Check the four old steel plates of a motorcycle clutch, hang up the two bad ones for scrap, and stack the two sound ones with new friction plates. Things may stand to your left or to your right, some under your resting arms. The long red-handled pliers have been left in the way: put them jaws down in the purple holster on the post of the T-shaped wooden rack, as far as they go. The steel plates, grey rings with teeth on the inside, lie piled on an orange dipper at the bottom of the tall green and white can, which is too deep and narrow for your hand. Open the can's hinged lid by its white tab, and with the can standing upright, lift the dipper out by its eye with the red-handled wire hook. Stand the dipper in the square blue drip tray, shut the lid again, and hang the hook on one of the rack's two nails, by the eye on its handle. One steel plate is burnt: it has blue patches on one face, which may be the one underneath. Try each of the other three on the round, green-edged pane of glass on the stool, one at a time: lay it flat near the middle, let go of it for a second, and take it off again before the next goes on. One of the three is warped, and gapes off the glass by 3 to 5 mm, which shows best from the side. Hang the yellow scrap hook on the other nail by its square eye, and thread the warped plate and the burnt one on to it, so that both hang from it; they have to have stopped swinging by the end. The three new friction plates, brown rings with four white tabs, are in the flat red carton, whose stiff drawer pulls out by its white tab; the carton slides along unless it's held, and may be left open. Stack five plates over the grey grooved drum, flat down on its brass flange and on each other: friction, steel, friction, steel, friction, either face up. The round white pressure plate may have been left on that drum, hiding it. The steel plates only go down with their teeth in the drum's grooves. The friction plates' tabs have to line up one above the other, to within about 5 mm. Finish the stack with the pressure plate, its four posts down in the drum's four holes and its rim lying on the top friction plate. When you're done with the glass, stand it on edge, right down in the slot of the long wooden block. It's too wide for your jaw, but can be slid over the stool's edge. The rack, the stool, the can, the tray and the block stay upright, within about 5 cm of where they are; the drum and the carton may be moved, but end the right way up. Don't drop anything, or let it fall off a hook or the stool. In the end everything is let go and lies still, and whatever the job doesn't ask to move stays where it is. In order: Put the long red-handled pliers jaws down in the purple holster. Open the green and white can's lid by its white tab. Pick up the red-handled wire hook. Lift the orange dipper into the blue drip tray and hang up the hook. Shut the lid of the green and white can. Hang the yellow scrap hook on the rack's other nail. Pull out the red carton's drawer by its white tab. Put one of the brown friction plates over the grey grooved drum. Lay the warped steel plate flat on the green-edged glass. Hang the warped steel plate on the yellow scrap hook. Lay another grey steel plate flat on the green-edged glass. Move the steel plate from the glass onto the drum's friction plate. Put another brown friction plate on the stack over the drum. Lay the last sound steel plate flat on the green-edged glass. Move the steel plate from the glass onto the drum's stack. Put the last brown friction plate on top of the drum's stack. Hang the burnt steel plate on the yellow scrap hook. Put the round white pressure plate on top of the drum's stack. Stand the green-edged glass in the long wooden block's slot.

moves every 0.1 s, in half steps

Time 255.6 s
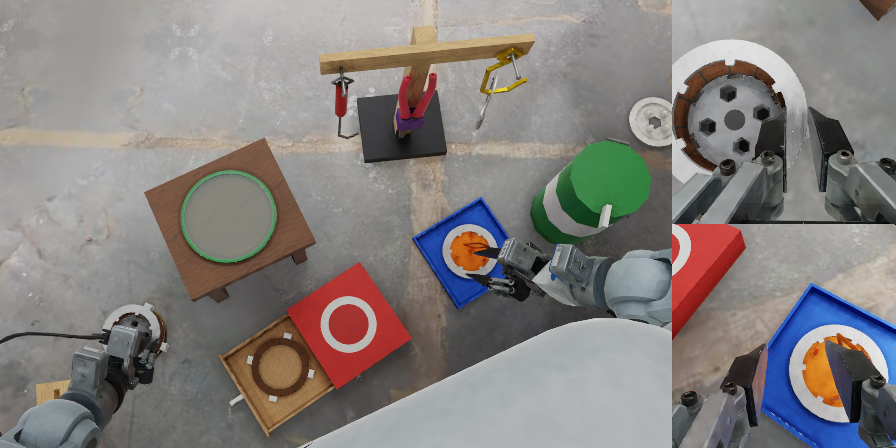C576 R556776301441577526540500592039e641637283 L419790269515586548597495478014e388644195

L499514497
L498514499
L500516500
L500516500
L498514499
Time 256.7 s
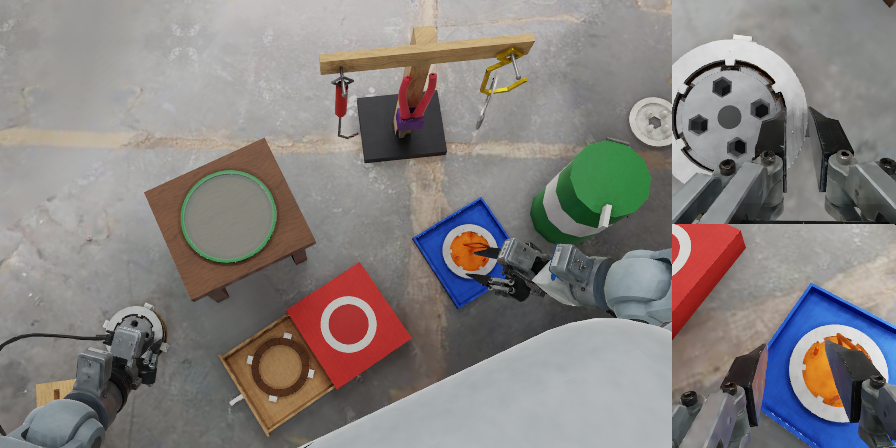C576 R556776301441577526540500592039e641637283 L418794269514587548598496478014e389647197

L500500500499498502509
L504498500500500500506
hold
hold
hold
hold
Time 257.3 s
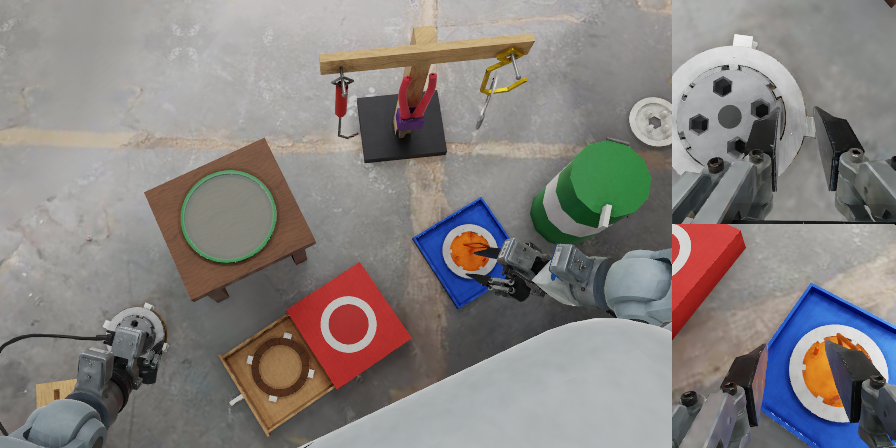C576 R556776301441577526540500592039e641637283 L419794269514587548598496479022e389647197

hold
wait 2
L500486500
L500472500
L505462504
L513458505500502500500
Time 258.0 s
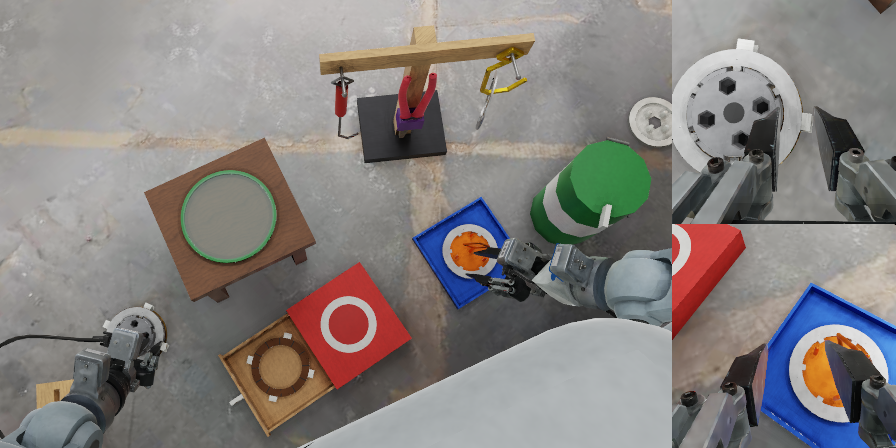C576 R556776301441577526540500592039e641637283 L419789268514587547598496479022e388644195

L541468498497506501518
L563478496495508502518
L573486493496508500513
L572488495496508500500
L574494491492510504500
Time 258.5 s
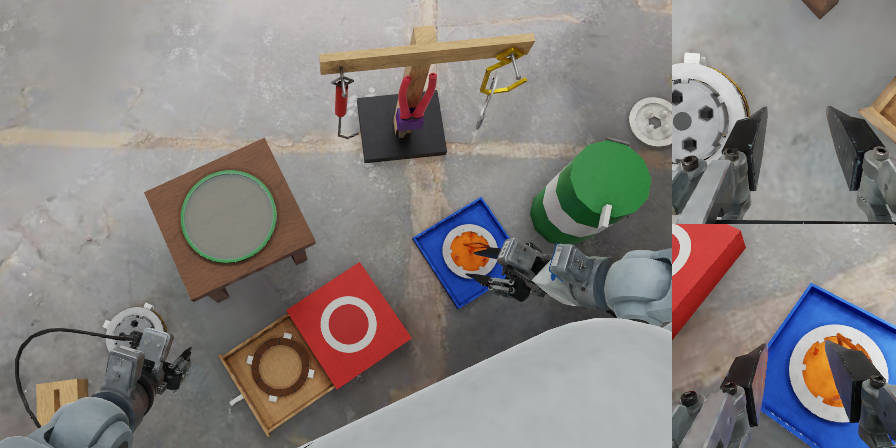C576 R556776301441577526540500592039e641637283 L433785266513590542596498473039e387643195

L580494492492510504500e509524505
L552494498497506501500e507518498
L552494494498504499500
L559496490495506502500
L579496489493510502500
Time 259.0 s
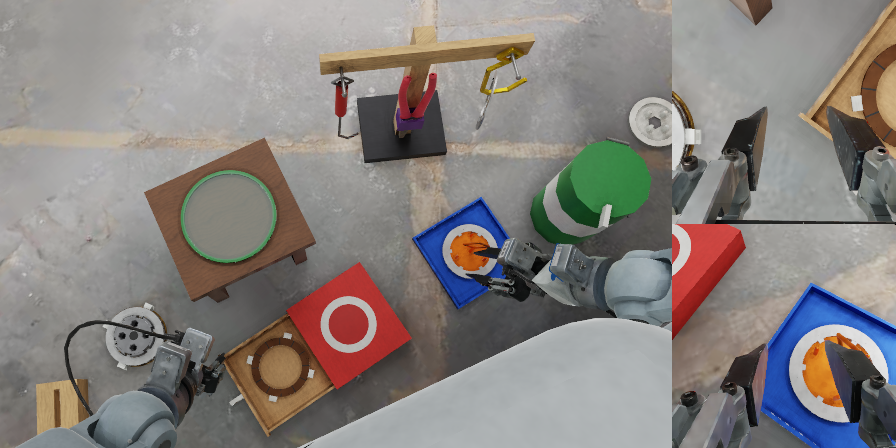C576 R556776301441577526540500592039e641637283 L447784264513592537594500467039e389647197

L554496493496506500500
L541498494497504501500
L535500492497504501500
L541498492496506499500
L530498494
